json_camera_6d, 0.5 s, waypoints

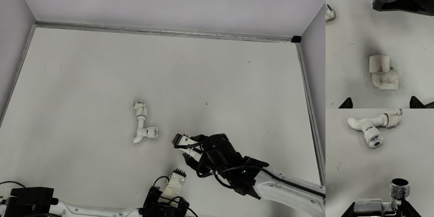R 86 121 862, -49 -18 85, 47 -88 9, 55. L 20 253 807, 18 -17 97, 91 39 -11, 69. Camera 911, 2 -43 -90
{"right": {"position": [0.086, 0.121, 0.862], "rotation": [-0.732, -0.444, -0.517, 0.470, -0.878, 0.087], "gripper": 0.055}, "left": {"position": [0.020, 0.253, 0.807], "rotation": [0.365, -0.904, -0.224, 0.913, 0.395, -0.106], "gripper": 0.069}}

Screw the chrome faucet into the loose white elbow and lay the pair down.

{"right": {"position": [0.071, 0.091, 0.796], "rotation": [-0.600, 0.123, -0.791, 0.269, -0.899, -0.344], "gripper": 0.014}, "left": {"position": [0.018, 0.256, 0.811], "rotation": [0.381, -0.897, -0.227, 0.905, 0.411, -0.108], "gripper": 0.068}}
